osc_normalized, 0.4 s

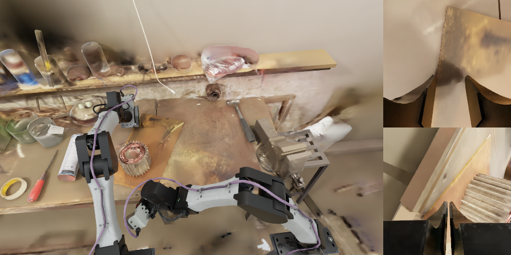R 228 239 34, 32 73 -60, 46 44 77, 3. L 598 299 22, 60 -27 -76, -19 -96 19, 41. Camera -94 65 807, 63 -4 -78, -10 -99 -3

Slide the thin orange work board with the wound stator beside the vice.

[-0.005, 0.010, -0.020, -0.012, 0.011, 0.032, 0.92, -0.001, -0.001, 0.003, 0.000, 0.000, 0.000, 0.08]
